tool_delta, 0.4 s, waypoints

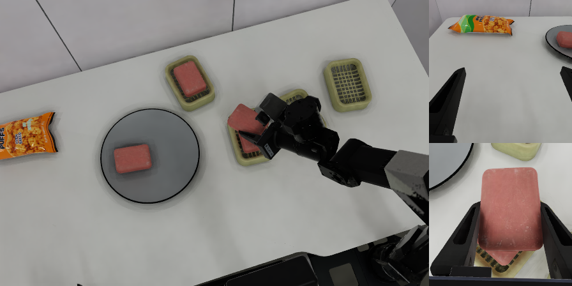R 80 810 317, -67 57 48, 59 1 81, 55. L -290 788 -33, -30 3 95, 95 -3 30, 96. Camera 905, 0 95 32, 100 0 0

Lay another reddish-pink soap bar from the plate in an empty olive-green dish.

R448574444457504527484
